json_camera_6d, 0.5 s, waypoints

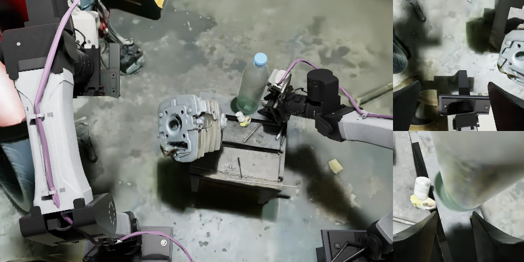R 197 -77 920, -75 -23 62, 46 -85 25, 44. L -214 -83 665, 1 -4 100, 100 0 -1, 87. Camera 872, 0 -41 -91
{"right": {"position": [0.197, -0.077, 0.920], "rotation": [-0.467, -0.472, -0.748, 0.464, -0.851, 0.248], "gripper": 0.044}, "left": {"position": [-0.214, -0.083, 0.665], "rotation": [-0.001, -0.999, -0.041, 1.000, -0.001, -0.010], "gripper": 0.087}}

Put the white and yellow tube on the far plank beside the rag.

{"right": {"position": [0.153, -0.038, 0.894], "rotation": [-0.138, -0.669, -0.730, 0.926, -0.349, 0.145], "gripper": 0.049}, "left": {"position": [-0.214, -0.084, 0.664], "rotation": [-0.001, -0.999, -0.042, 1.000, 0.000, -0.010], "gripper": 0.087}}
